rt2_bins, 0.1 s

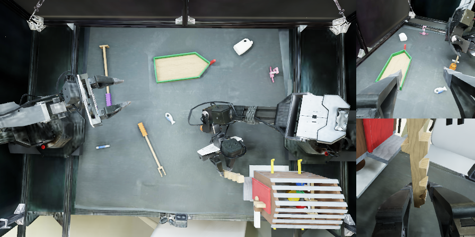R -135 -149 84, -92 -29 -26, -35 90 24, 19. L 114 176 220, 31 -93 -21, -93 -34 12, 62. Camera -6 -1 870, 7 2 -100, 2 -100 -2

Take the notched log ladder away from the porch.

0 142 122 139 114 126 126 255 128 128 128 128 128 128 0
